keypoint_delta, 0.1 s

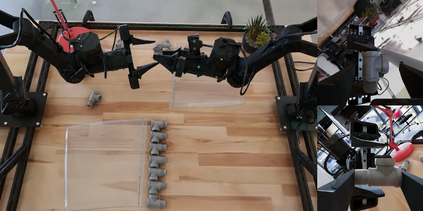R 9 584 413, -97 0 26, 19 66 73, 53. L -7 583 422, 97 1 23, -16 -71 69, 58. Camera 749, 1 92 39, 100 -1 0

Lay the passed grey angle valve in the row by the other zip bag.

R517501501509541539497487477 L466497490502508501495520499
